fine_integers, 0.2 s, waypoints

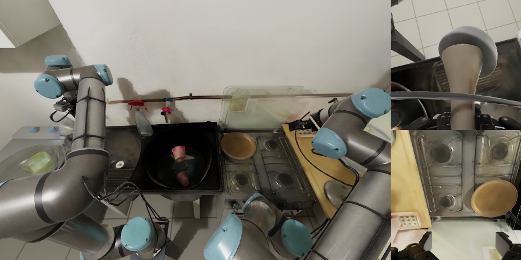R 369 -372 441, 49 -3 -87, 2 100 -2, 87. L 412 613 405, -15 8 -99, 25 97 3, 32. Camera -106 58 970, 66 4 -75, 3 -100 -2
36904,-37246,44081,203,26303,-352,8730,41230,61347,40529,-3783,-29537,-826,3234

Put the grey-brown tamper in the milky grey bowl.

36904,-37247,44082,203,26303,-352,8734,45178,72483,37235,-4499,-29732,-1219,18
